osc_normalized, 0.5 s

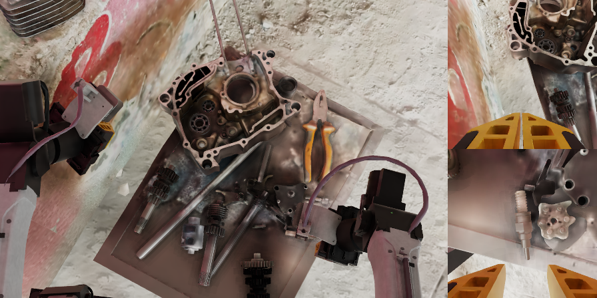R 194 -199 50, 5 35 -93, 99 -17 -1, 31. L 307 201 219, 51 -40 -76, -62 -78 0, 0. Camera 43 -28 1083, 28 3 -96, 11 -99 0

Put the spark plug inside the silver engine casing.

[0.001, 0.000, 0.002, 0.000, 0.000, 0.000, 0.36, 0.000, 0.000, 0.000, 0.000, 0.000, 0.000, 1.00]
